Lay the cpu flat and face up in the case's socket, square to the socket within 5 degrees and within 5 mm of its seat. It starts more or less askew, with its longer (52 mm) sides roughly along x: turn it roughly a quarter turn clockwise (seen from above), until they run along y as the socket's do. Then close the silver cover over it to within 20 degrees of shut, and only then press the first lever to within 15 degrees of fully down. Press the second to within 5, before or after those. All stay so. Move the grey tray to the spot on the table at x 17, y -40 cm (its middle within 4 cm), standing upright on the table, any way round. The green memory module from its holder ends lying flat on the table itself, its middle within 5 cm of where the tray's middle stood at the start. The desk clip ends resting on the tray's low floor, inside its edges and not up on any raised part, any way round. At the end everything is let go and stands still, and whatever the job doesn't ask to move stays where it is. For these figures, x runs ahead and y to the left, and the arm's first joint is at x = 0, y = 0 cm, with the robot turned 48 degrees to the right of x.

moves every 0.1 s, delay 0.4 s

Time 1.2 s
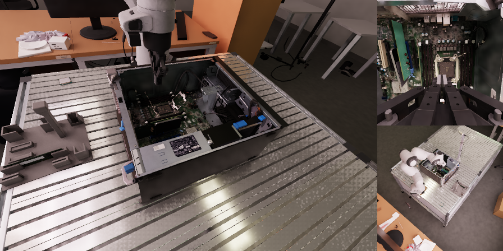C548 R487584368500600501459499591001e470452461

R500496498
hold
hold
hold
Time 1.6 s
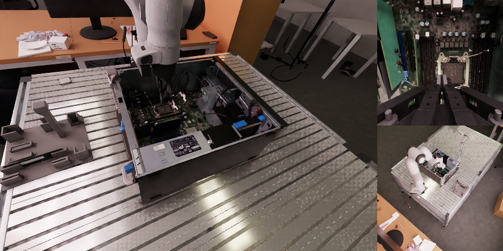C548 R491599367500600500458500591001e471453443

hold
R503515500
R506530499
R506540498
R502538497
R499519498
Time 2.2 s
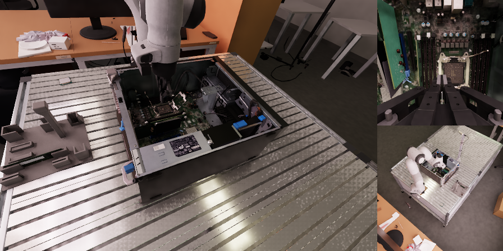C548 R491599367500600500458499591001e471453441

R500505499
R501495499
R500497500
hold
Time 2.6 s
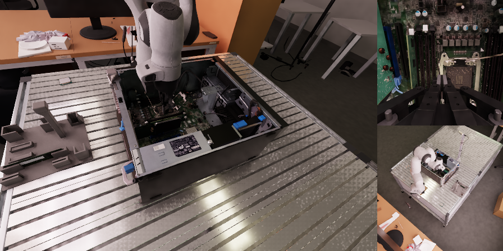C548 R493614367500600501458499591001e470458426

hold
hold
R500501499499499500499
R500503499
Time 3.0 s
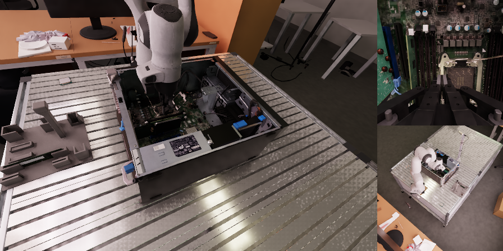C548 R493614366500600501458499591001e470458425

R500504500
R500504500
R500503499
R500503499
R501504500
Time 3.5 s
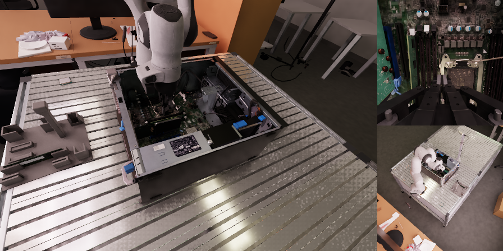C548 R493614366500600500457500590001e470458425

R501503499
R500500500
hold
hold
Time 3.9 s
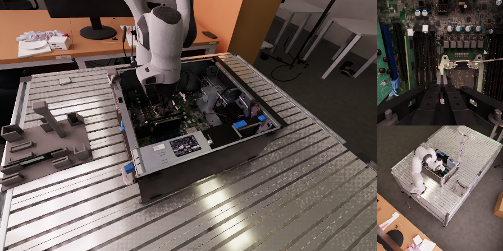C548 R492615366500600500457500590001e470459424

hold
R493483503500500500540
R486466506500500500540
R482444508501500500540
R487436509501500500540
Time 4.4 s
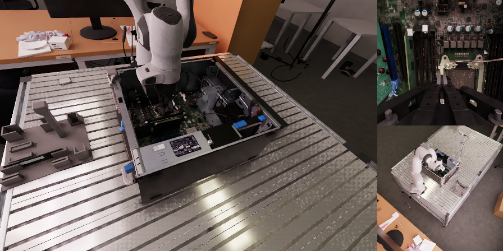C548 R492615366500600500457500590001e471458425

R492433506501499499535
R492435505501499500527
R478447511501494500518
R463455516501488500510
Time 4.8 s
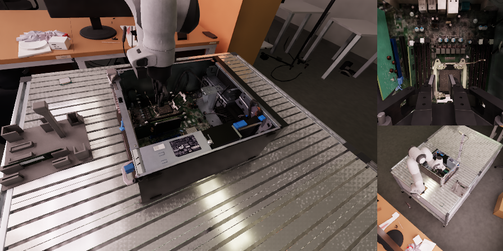C548 R487599368500600500457500590025e470453444

R444477523500484500500
R439492524500481500500
R437503525500481500500
R438501523500481500500
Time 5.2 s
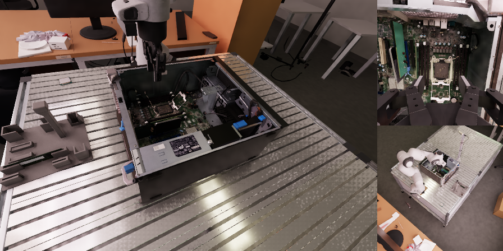C548 R480574371500600500451500587055e471454474

R438498523500480500500
R438499524500480500500
R437500524500481500500
R437499524500481500500
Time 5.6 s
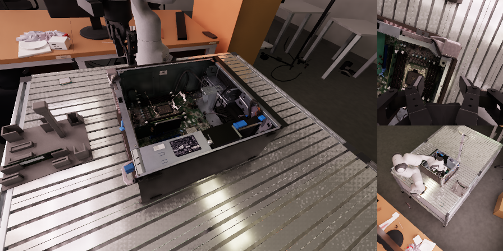C548 R455570382500600500429500570056e469458489

R437499524501480500500
R437500524501480500500
R437501523501481500500
R437500523500481501500
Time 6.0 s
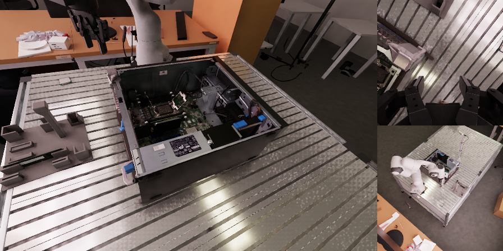C548 R429570392500600500411500546056e469461494

R437501523500480501500
R438503523500480500500
R445520520500478500500
R451536515501475500500
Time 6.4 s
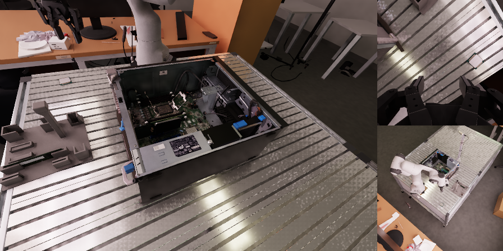C548 R403570403500600500401500517056e466459492

R474556507501478500500
R488563501500482500500
R501567496499483500500
R500568498500483501500
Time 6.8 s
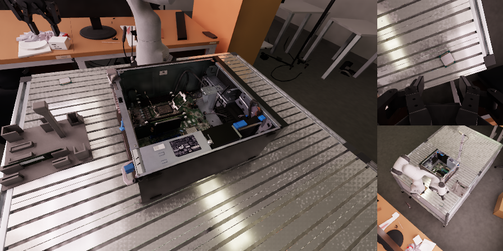C548 R379575413500600500401500484056e457457483

R497561496500483502500e496525370
R499567500500483502500e471531409
R502559506501487501500e467528440
R506546505501491499500e470521465
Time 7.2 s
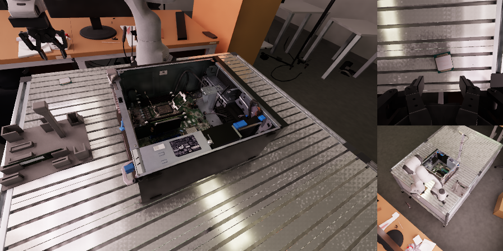C548 R376598414501600500409501459056e446454456

R506530501500495499500e479514480
R501511498
R498495495
R501498499
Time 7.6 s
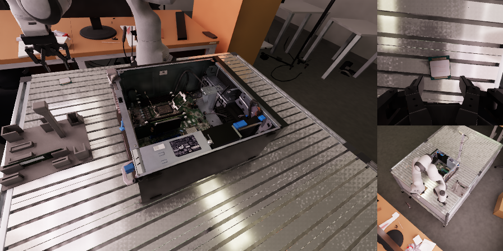C548 R375611413499600500416500446056e443459432

R501501502
hold
hold
hold
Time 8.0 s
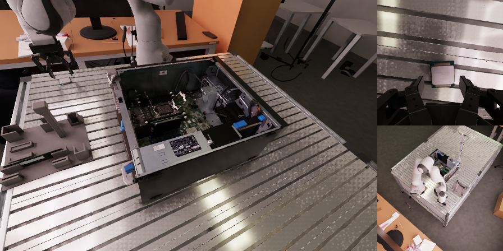C548 R376616413500600500417500444056e439462428

hold
R499507497500498500500
R498514495500496500500
R498515497500497500500
R498510500
R500502499
Re496499505
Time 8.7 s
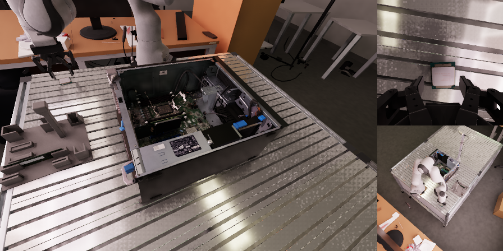C548 R376618412500600500418500442056e437462427

Re497499505
hold
hold
R501499498
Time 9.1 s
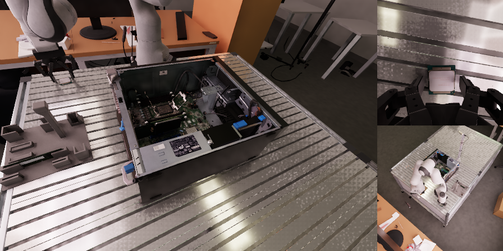C548 R375621412500600500419500441056e433464427

hold
hold
hold
R500500500500500500460
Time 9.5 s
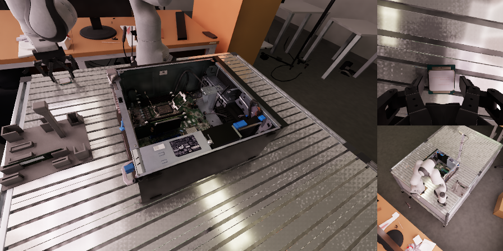C548 R375622412500600500419500441056e432464428

R500500500500500500460
R500500500500500500460
R500500500500500500460e497499505
R500500501500500500460e497500505
R500500501500500500460
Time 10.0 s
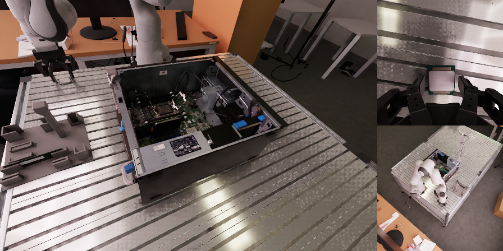C548 R375621412500600500419500441048e432464429

R500500500500500500460
hold
hold
hold
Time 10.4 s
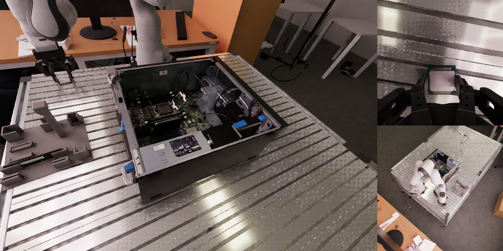C548 R375621412500600500419500441042e431464430

hold
hold
hold
hold
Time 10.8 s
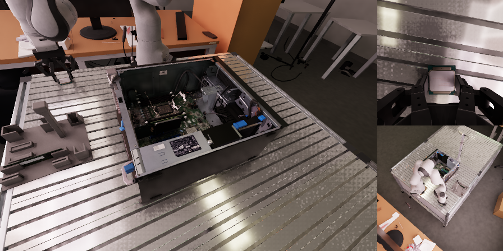C548 R375621412500600500419500441042e431464430

hold
R500488500
R499475500
R499453501500504499490
R500441502500508499490
R500434503500518500490
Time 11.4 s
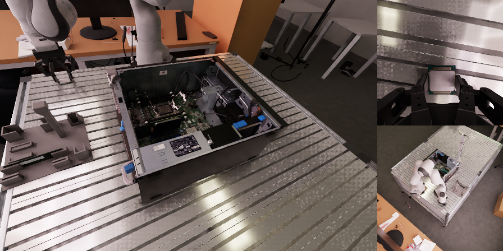C548 R375621412500600500419500441042e433463431

R500434503500526500490
R506436501501529499490
R510437498501530499490
R531451490501529500490e546502533
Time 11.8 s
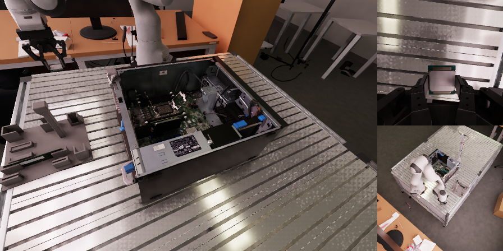C548 R374601412500600500413500450042e445456445

R548465485501528500490e548505529
R563487481501522500490
R563496481500517500490
R564502481499517499490
